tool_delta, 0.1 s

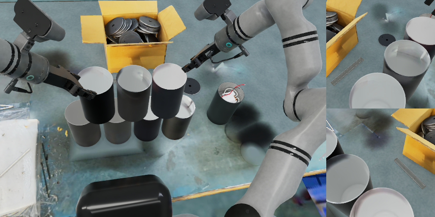R 144 520 510, -38 89 27, 58 0 81, 45. L -141 495 380, 42 81 40, 70 -2 -71, 63. Camera 889, 10 83 55, 99 -12 0

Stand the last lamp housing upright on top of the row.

R501500470500500500520 L500500500500500500501
